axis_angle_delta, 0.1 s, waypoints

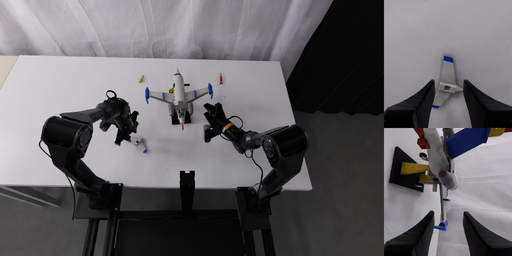R 330 -101 154, 79 57 -23, 22 9 97, 43. L 255 231 54, 1 0 -100, 94 -35 1, 42. Camera -191 -29 918, 49 -1 -87, 2 -100 2

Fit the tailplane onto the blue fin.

right position: 0.0 0.0 0.0; rotation: 0.05 -0.84 -0.54 0.3; gripper: 4.3
left position: -0.2 0.0 -2.3; rotation: -0.08 -0.02 -1.00 0.3; gripper: 4.3
